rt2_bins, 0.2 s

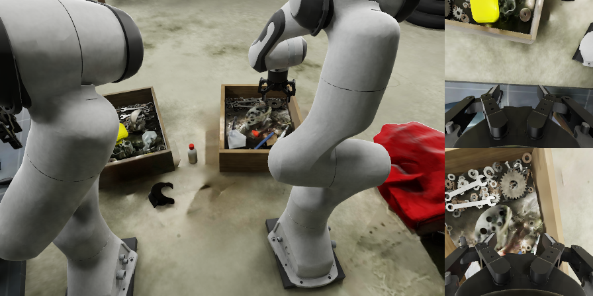R 519 -354 153, 0 -9 -100, -40 -91 8, 85. L 292 503 273, 0 0 -100, -94 -34 -1, 70. Camera -356 -4 794, 70 -10 -71, -14 -99 0

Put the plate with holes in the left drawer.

0 142 128 131 127 119 101 0 128 128 128 128 128 128 46
